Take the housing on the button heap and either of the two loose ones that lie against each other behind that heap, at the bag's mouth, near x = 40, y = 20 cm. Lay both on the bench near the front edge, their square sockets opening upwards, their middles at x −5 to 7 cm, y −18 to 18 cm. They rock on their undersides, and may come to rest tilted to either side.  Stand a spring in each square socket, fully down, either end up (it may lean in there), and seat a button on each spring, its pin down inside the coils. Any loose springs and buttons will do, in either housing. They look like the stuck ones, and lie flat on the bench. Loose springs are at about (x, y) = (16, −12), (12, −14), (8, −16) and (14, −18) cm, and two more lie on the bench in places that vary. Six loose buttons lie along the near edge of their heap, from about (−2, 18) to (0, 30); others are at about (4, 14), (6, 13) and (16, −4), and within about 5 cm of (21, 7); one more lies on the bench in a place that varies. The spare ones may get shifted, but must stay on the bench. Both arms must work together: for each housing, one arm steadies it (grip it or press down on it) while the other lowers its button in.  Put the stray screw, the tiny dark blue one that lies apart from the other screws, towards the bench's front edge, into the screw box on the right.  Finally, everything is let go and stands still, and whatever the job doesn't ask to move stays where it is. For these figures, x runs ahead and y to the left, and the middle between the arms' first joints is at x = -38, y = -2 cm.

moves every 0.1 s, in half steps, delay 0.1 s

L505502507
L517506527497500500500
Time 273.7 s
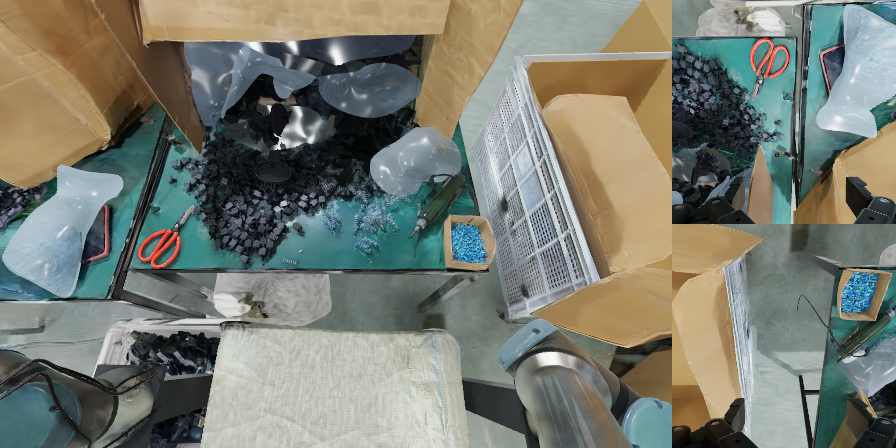C565 R628590320499589545400498501088 L361585325500587548400500501087

L539516557492500501500
L568528594487500500500
L600544630483500502500
L633568663479500504500
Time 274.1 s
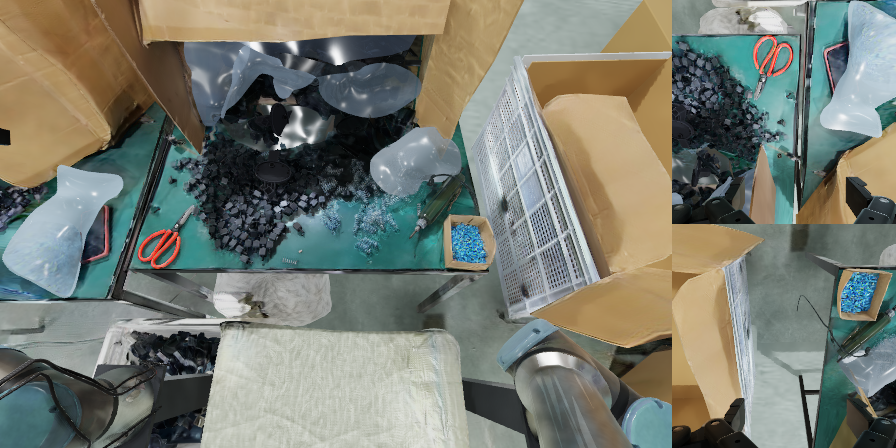C565 R628590320499589545400498501088 L366587333500589545400500501087

L666596686475500505500
L636582649481500505500
L660608656479502506500
L680636659478502508500
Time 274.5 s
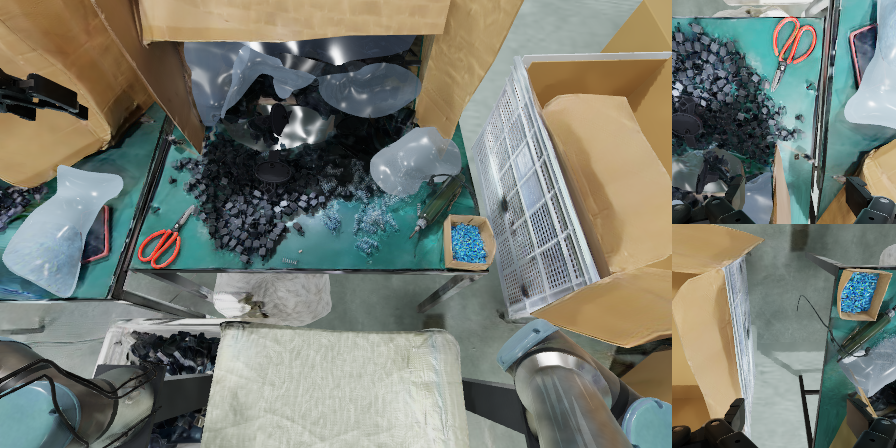C565 R628590320499589545400498501088 L383597353499593537400498501087

L648614626482500506500
L674648631480500509500
L692680628478500511500
L657650599482500509500
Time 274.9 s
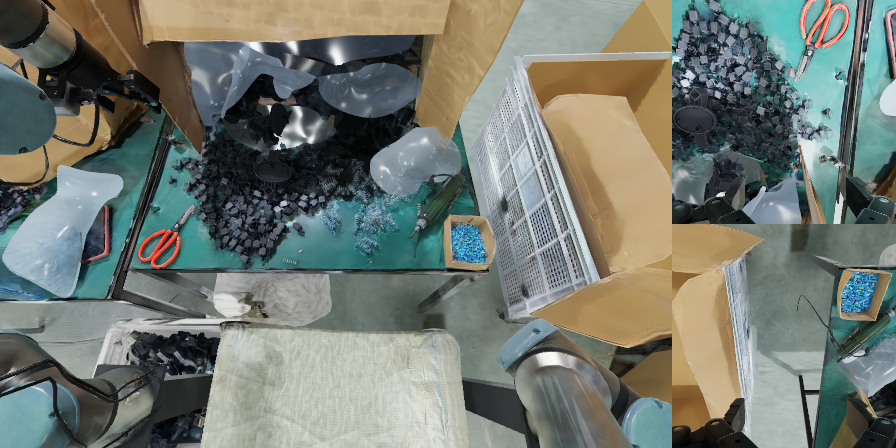C565 R628590320499589545400498501088 L403613369496596528400495501087

L674682597481500510500
L682704586481500513500
L645666566487500510500
L652686557486500511500
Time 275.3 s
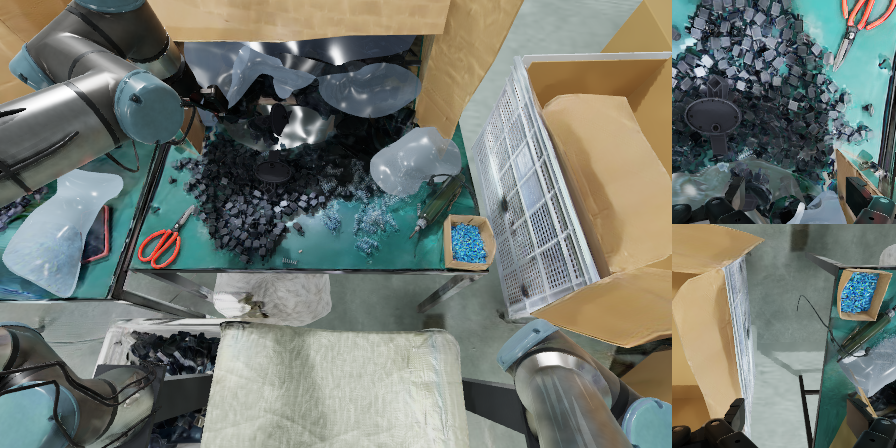C565 R628590320499589545400498501088 L424635381491597521400490502087

L647692545486500511500
L642696535487500513500
L626682525488500511500
L595644516492500509500
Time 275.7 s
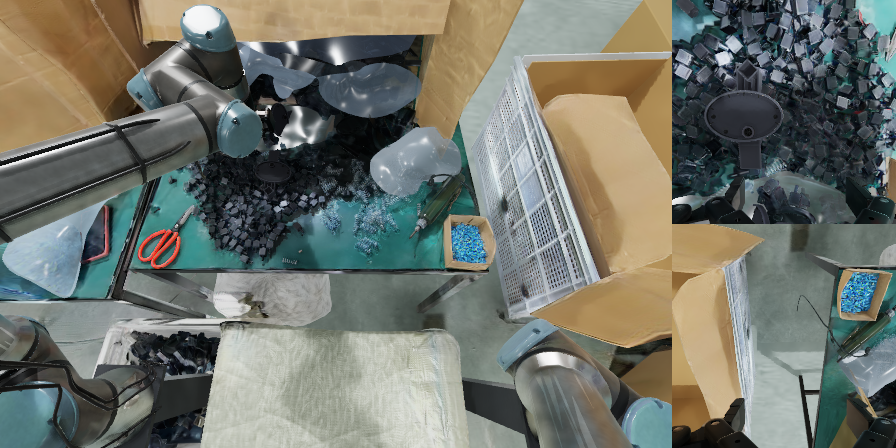C565 R628590320499589545400498501088 L441657386486598515401486503087

L563598508495500506500
L537558505
L520530504
L512514502
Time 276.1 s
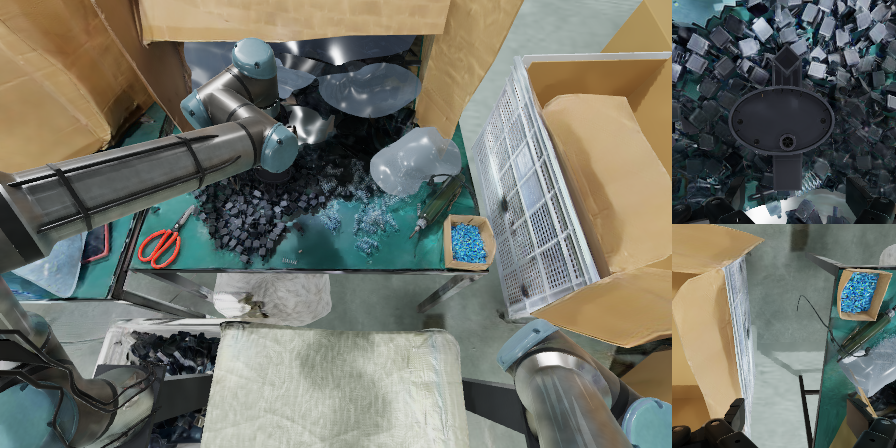C565 R628590320499589545400498501088 L448668387484598513401483503087

L506506502
L504504501
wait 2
R499500502
R499504504499502502500
R495508509499504504500
R493512515497508507500
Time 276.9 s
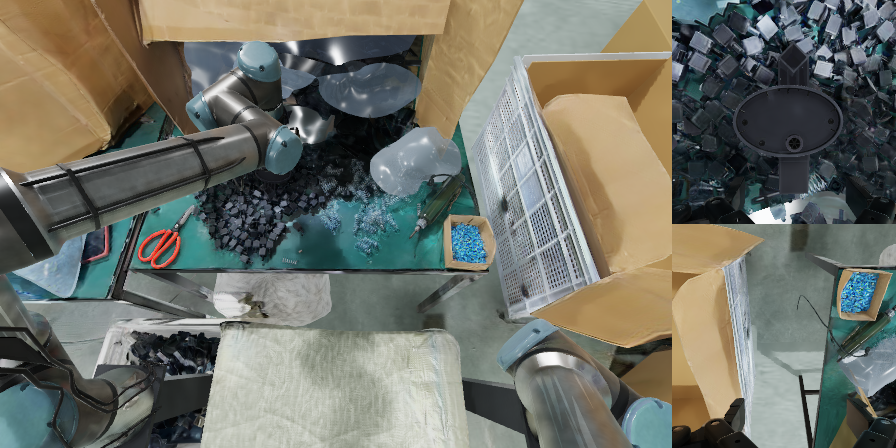C565 R628590321499589545400498501088 L449669387484598513401483503087

R490518522496512512500
R486526530493516515500
R481532536492520516500
R475538544489524520500
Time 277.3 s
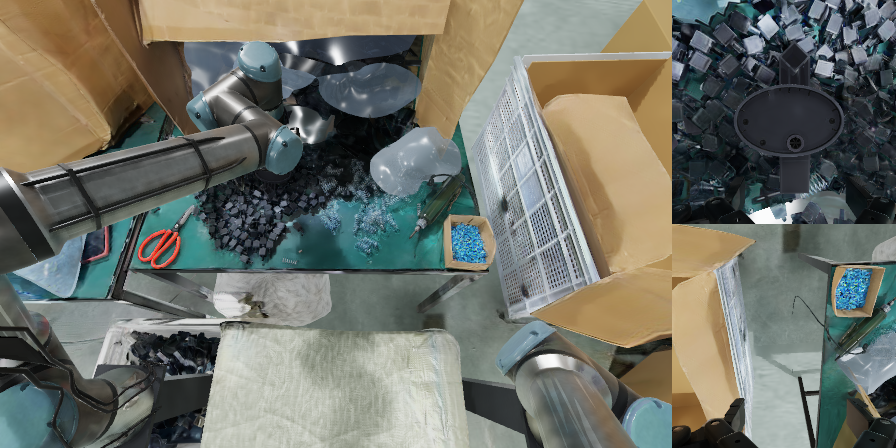C565 R627592323496590543400493507088 L449669387484598513401483503087

R470544550488526521500
R463552555485530521500
R455558559484532523500
R447564562481536523500
